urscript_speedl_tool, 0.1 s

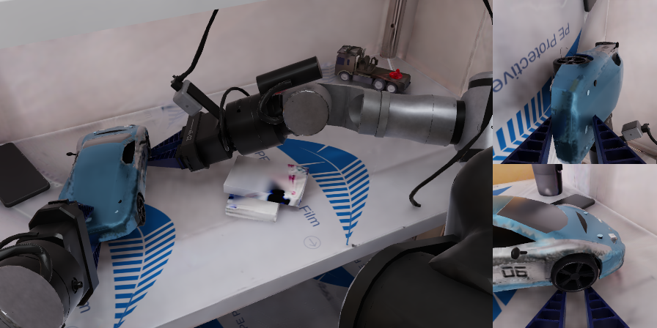R -164 523 663, -94 32 4, 5 0 100, 20. L -205 481 461, -3 45 89, -15 -88 44, 43. Camera 553, 0 63 78, 100 0 0

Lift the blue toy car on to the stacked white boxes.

speedl(in_tool([0.044, -0.004, -0.018, -0.05, 0.05, 0.03]), a=5) # right
rq_move(206) # right
speedl(in_tool([-0.021, 0.059, -0.028, 0.02, 0.13, 0.27]), a=5) # left
rq_move(248) # left
